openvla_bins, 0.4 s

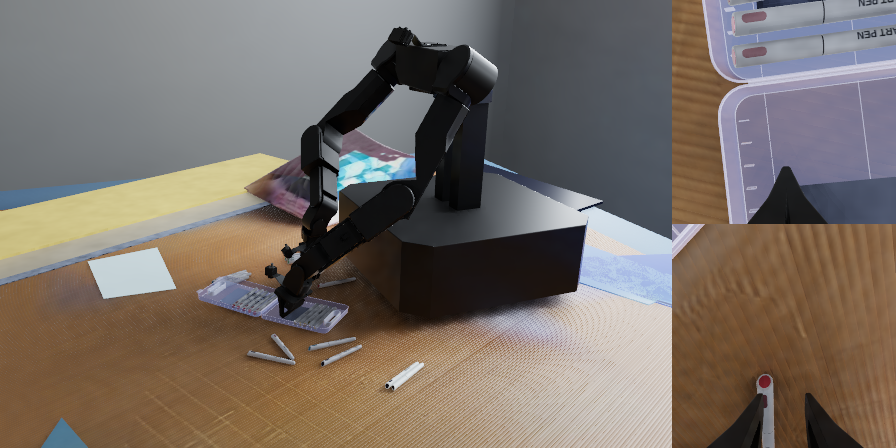R -67 153 2017, -1 94 35, -45 -32 83, 26. L -149 253 1833, -39 78 48, 53 -23 81, 0. Camera 881, 0 -94 -34

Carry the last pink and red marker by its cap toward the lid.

136 134 127 128 128 127 68 128 128 127 128 128 128 0
